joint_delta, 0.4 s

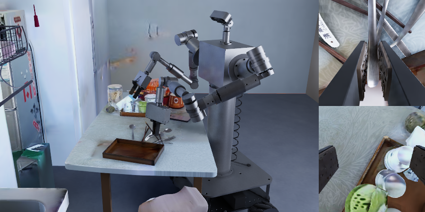R joints 84 -102 -60 -133 24 94 -6, 372 -440 154, 56 0 -83, 1 -100 0, 78. L joints 17 99 -21 -82 -59 90 59, 371 6 63, 14 6 -99, -42 91 0, 11. Camera 936 1614 847, -32 -88 -34, -94 34 0

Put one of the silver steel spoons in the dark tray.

L501491496508489497459493
